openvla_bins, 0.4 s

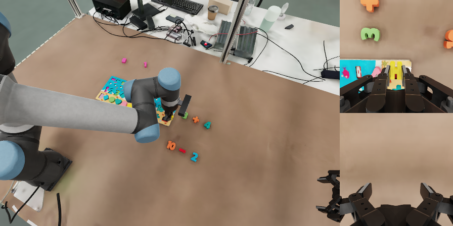R 511 276 533, 0 45 90, -43 81 -40, 85. L 1 12 775, 0 44 90, -37 83 -41, 18. Camera 760, 0 -45 -89

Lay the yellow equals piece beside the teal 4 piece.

128 128 128 128 128 128 255 207 142 118 128 130 133 0
